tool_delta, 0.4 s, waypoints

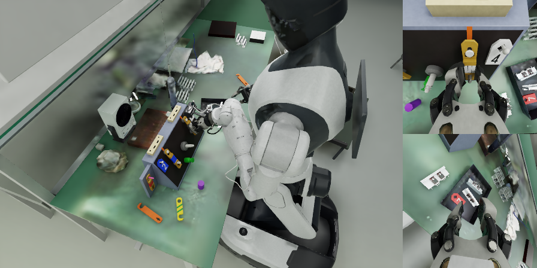R 184 867 924, -82 57 -8, -45 -55 70, 35. L -46 854 720, -68 68 26, 33 -3 94, 23. Camera 995, 0 79 62, 100 0 0

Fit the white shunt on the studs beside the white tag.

R500500500500500500501 L493499502500498501477
